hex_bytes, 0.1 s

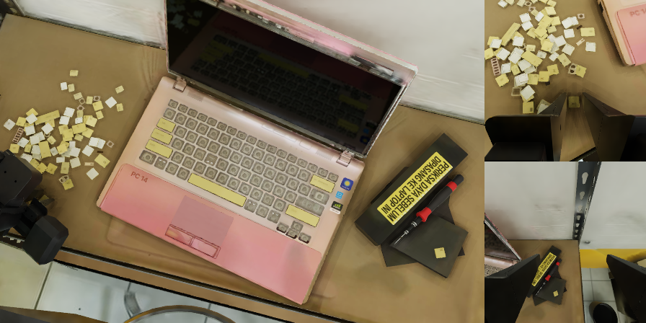R 354 614 145, 18 67 72, 97 1 -25, 85. L -305 863 195, 33 86 38, 76 -1 -64, 20. Camera 877, 0 96 28, 100 0 0

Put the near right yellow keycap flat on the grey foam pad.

80080080080080080002C800800800800800800C5D
